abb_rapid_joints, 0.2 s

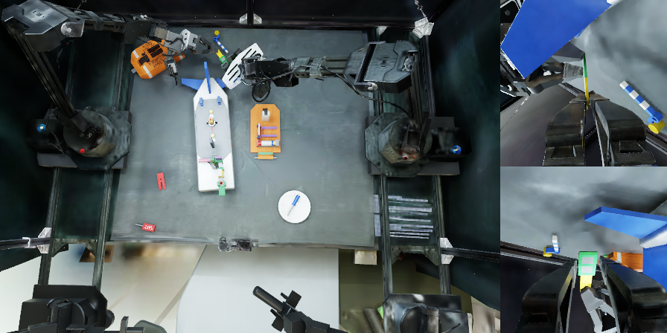R joints -21 32 3 -46 21 -121, 255 71 57, 45 49 -74, -76 65 -4, 24. L joints 59 20 33 -91 50 -111, 286 110 79, -6 -87 -50, 42 43 -80, 2. Camera -248 -16 963, 18 0 -98, 3 -100 0
T_ROB_R: MoveAbsJ [-20.7,31.7,2.7,-46.3,21.1,-121.0], vmax, fine, tool0;
T_ROB_R: g_MoveTo 23.5;
T_ROB_L: MoveAbsJ [59.5,20.1,33.1,-90.7,49.5,-110.6], vmax, fine, tool0;
T_ROB_L: g_MoveTo 2.2;

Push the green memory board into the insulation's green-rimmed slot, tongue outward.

T_ROB_R: MoveAbsJ [-20.7,31.7,2.7,-46.2,21.2,-121.1], vmax, fine, tool0;
T_ROB_R: g_MoveTo 34.2;
T_ROB_L: g_MoveTo 0.0;
